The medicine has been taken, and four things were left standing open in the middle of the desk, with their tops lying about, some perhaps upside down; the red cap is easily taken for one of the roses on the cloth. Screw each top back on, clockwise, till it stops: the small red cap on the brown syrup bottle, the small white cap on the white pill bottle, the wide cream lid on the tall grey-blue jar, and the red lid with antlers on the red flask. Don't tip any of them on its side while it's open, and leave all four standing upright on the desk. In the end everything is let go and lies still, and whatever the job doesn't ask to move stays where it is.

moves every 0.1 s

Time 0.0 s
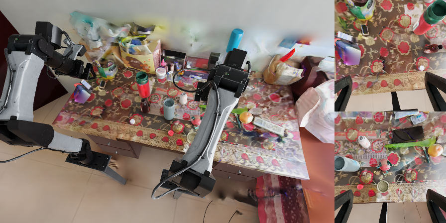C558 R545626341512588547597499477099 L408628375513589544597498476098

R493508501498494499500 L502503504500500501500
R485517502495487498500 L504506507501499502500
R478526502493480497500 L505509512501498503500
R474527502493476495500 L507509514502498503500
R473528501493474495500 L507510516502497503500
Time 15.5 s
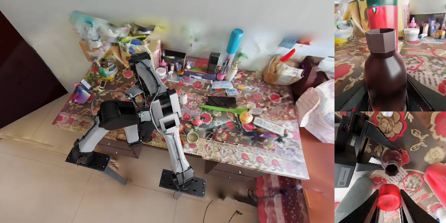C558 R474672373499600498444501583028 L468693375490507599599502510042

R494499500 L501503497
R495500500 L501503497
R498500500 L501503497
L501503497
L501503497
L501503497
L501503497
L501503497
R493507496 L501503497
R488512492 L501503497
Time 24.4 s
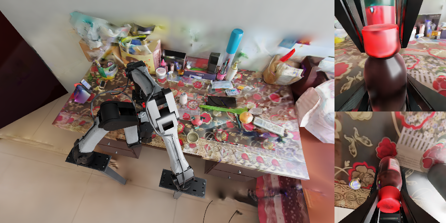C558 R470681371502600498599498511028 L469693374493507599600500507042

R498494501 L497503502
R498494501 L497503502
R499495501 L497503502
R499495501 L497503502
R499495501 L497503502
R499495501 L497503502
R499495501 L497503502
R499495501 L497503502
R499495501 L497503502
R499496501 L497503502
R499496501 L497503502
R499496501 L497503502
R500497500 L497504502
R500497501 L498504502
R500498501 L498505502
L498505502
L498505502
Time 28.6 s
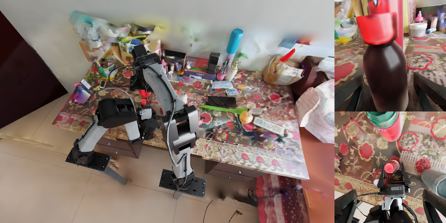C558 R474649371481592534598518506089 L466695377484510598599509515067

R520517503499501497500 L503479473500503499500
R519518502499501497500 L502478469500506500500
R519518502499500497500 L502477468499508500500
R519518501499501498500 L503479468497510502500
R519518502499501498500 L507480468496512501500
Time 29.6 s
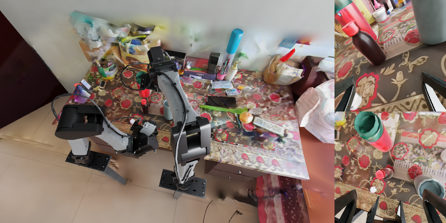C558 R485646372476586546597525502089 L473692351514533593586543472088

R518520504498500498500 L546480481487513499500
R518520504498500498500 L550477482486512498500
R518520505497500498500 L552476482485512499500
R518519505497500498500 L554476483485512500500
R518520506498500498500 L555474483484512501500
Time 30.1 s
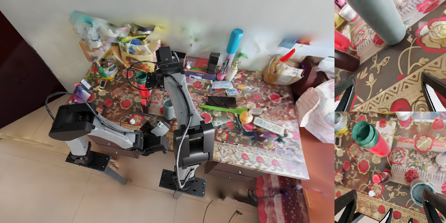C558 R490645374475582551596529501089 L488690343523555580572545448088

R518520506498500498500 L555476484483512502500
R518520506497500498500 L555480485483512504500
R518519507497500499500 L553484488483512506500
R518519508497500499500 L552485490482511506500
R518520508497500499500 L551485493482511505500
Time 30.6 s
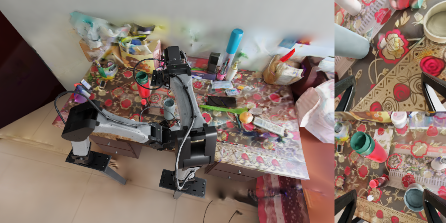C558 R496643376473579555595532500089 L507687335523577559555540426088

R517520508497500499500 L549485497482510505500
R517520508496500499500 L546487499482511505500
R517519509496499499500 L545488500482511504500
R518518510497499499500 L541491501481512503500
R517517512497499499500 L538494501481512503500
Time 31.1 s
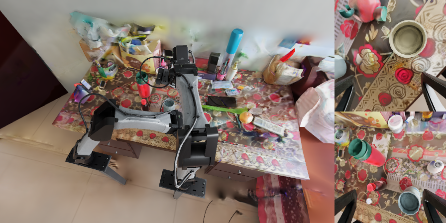C558 R501642378472577557594535500089 L521687332516593533538525411088

R517516514497500500500 L533498501480512503500
R517515515497500500500 L531501500480513502500
R517515517498500500500 L527504501483511500500
R516518517497499499500 L523505503487509498500
R513521516496499499500 L518502504491506497500
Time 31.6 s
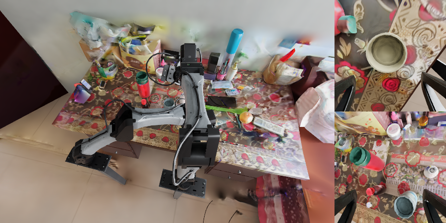C558 R506639381470574561593538499089 L529692330509599507523505403088

R512522515495499499500 L515500507495504497500
R511522513495499499500 L513498510498501496500
R511522513495499498500 L511499512500500496500
R510522513495499498500 L509500513501499497500
R510522513495499498500 L509500513501499498500
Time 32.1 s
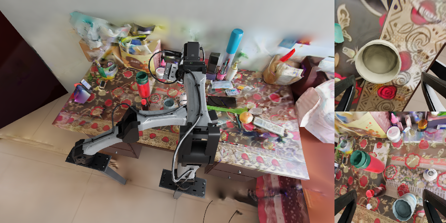C558 R507638382469573562592539500089 L531695329508600501519500402088

R511523513495500498500 L509501514501498498500
R510524512495500498500 L509499514502498496500
R509524511495500498500 L507495514502498496500
R508525511494499498500 L504492514502498496500
R508525510494499498500 L504491514502498496500
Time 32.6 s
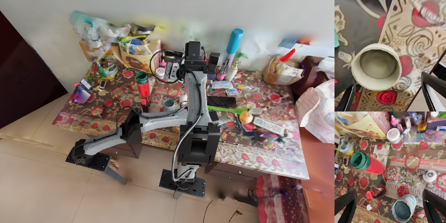C558 R508637383469572562592540500089 L532698329507600500519499402088

R508525510494500498500 L504492514502497497500
R507525509494500498500 L505490514503497496500
R506523508494500498500 L505490512503498496500
R505515505496500498500 L503495508502499498500
R503507502 L500496504
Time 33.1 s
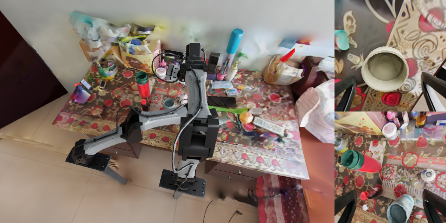C558 R510644385469575558592539499089 L533697331509600501521499402088

R502501500 L501495502
L501496502
L501496502
hold
L498506500
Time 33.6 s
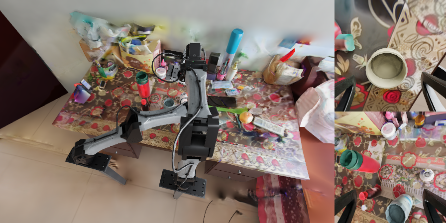C558 R510644385470576558593538499089 L534694332512599502521500402088

L498507500
L498507500
L498507499
L498505499
L499502499
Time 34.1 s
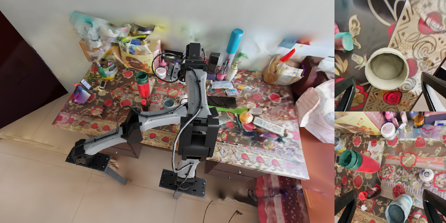C558 R510644385470576558593538499089 L533695332510599502521500402088

L499501499
L500499500
hold
L501505501
L502510502500500501500
L502514503
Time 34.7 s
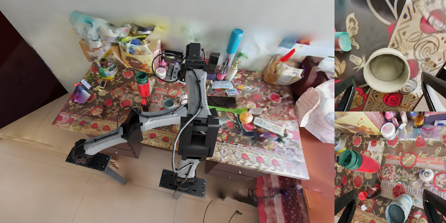C558 R510644385470576558593538499089 L533697332509600502520500402088

L503515503
L503510503
L502507502
L501503502
L500503502
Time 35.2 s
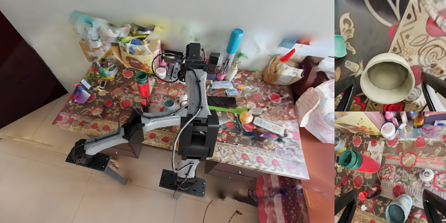C558 R510644385470576558593538499089 L534701332509600502520500402088

L500503501
L500501501
L501498502
L501498502
L501498502
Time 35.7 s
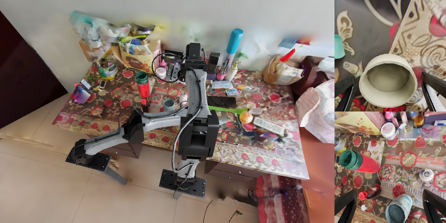C558 R510644385470576558593538499089 L534702332508600502520500402088

L501498501
L501497500500500500460
L501497500500500500460
L502499500500500500460
L500503500500500501460
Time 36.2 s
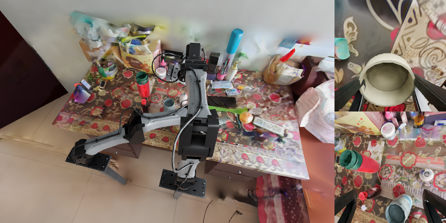C558 R510644385470576558593538498089 L535700333510599502521500402060

L499504499500500501460
L499502499500500501460
R500493496504497501500 L499491499499499498490
R501487492507494501500 L500482499498498495490
R500480486510490502500 L497476496496497492490
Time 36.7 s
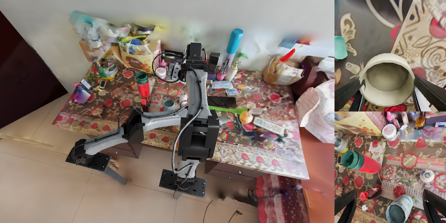C558 R511642385469574559592539501089 L534701333510599502521500402060

R500476480512488502500 L494470495494497490490
R498475477515486503500 L490466493491496488490
R496476476516484503500 L488464491489495485490
R494479473516483503500 L484467488488494484490
R492480473516482502500 L479470486487494484490
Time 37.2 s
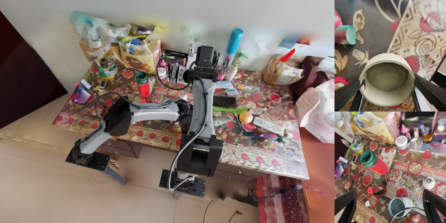C558 R512632377458561567589540520089 L530695333526597496525490404060

R490482471517482502500 L476474486486494483490
R490482471519482502500 L473476487485495482490
R488486469519482502500 L470476487485495482490
R487488468519482502500 L469477487484495482490
R485493467519481502500 L468476487484495481490
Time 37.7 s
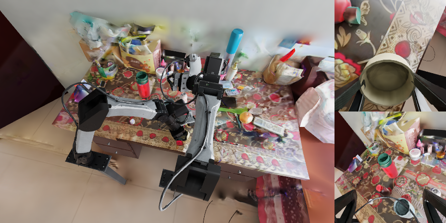C558 R510624367444543571583534544089 L519691332549586488527472408060

R484496467520481502500 L467477487483495481490
R483502466520481502500 L466477488483496481490
R482506466520481502500 L467476488483496481490
R480513466519481501500 L467475489483496481490
R479518466519481501500 L468474490482497482490
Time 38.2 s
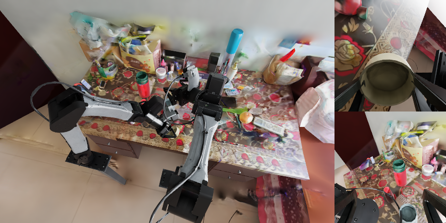C558 R504624356430522568572518567089 L507685332571569483526452416060

R479524466518481500500 L469474492482497482490
R479528467518482500500 L470475493482497482490
R478532468518482499500 L470476493481497483490
R478535468516482499500 L470476494480498484490
R478538469514482499500 L471476495480498484490
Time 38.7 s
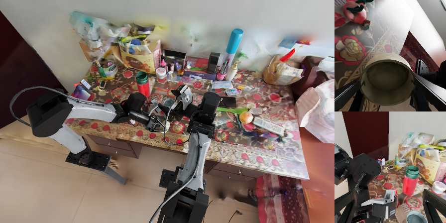C558 R498634346418507557557494582089 L496677336586547482521433428060

R477539469514483498500 L471476496480499484490
R476539470513483498500 L471477495480500485490
R475539471513484498500 L471477494479501486490
R476538474510486498500 L471475491479502487490
R476540476504488499500 L471473489479503487490
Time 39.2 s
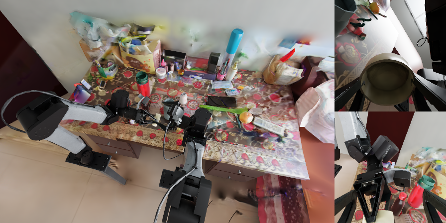C558 R489646337409500542540468586089 L487668341596524483510418443060

R478533482502491500500 L473473487480504489490
R481526487502493501500 L476477485481505491490
R485523491499495502500 L480480484484506493490
R488519495494497503500 L483484483486506495490
R490515497493500503500 L485487484488506497490
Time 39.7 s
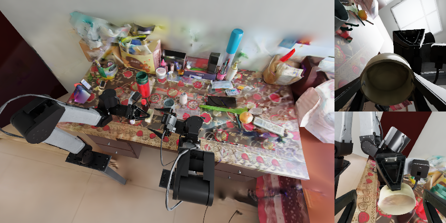C558 R483653333405497532530459586089 L480660341598508481499410457060

R492510499494501502500 L487488485491505497490
R493509499495502502500 L488489487493505497490
R494508500496502502500 L489491487494504498490
R494508500497502502500 L489492487494504498490
R495509499496501502500 L489491488495504498490
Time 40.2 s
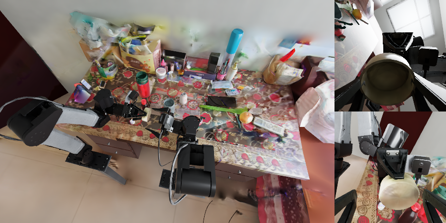C558 R480653334405496531530459586089 L477656341598503479495407463060

R496509499495501502500 L491494489495504498490
R497509498495501502500 L493496488496504499490
R498508497495502501500 L494500488497504500490
R498508497495502501500 L495501489497503501490
R498506496497501501500 L495501490498503500490
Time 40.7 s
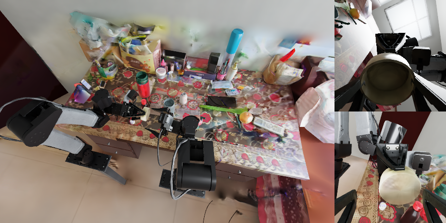C558 R479654334405495532531462587089 L476655340598502479494406465060

R499505496 L495500490499503500490
R499506497497501501500 L496500492
R499505498497501500500 L497499495
R500502499 L499500497
hold
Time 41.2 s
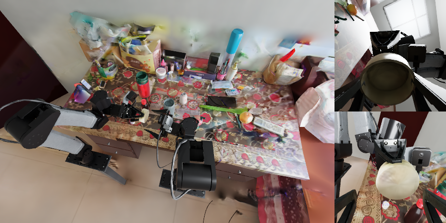C558 R479656334406496533532466588089 L475654338597501476493406466060

R500498500
hold
hold
R495494504501499501500
R491490509
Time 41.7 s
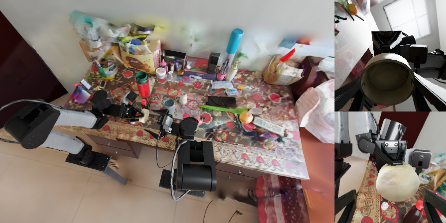C558 R478655333405496532531464588089 L475655338597501476493406466060

R488490512499499502500
R488490515
R490493513
R492495511
R496497509
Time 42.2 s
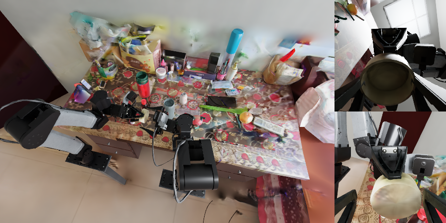C558 R474654336405495531531465588089 L475655338597501476493406466060

R498497508
R500497507
R500497506
R499497506
R499497506
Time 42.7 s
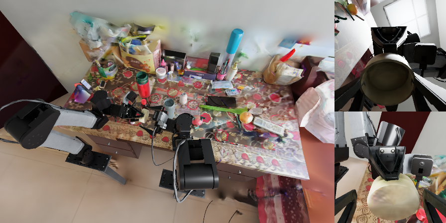C558 R474653337405494532532464588089 L475655338597501476493406466060

R499498504
R500499502
hold
hold
R500500500500499500460
